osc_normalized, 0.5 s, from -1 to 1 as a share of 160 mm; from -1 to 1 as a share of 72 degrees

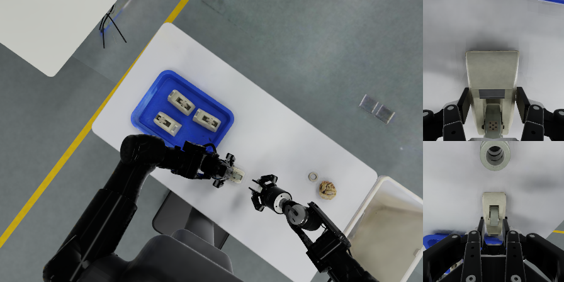R 282 -64 128, -6 42 -91, -99 -14 0, 29. L 267 33 30, 5 -34 -94, 99 14 0, 59. Camera 306 148 1003, 3 2 -100, 56 -83 0

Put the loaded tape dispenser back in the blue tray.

[0.000, 0.000, 0.000, 0.000, 0.000, 0.000, 0.33, -0.001, 0.000, -0.005, 0.000, 0.000, 0.000, 0.58]
